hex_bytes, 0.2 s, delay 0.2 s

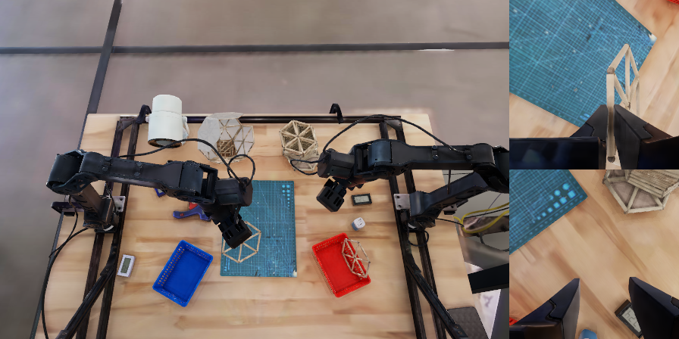R 217 890 375, -20 95 24, 61 -7 79, 34. L -55 879 247, 35 92 -16, 50 -33 -80, 4. Camera 1054, 0 91 42, 100 0 0

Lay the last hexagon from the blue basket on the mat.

71276B7BA7A27F287D8E689E7939387257D5883FFF
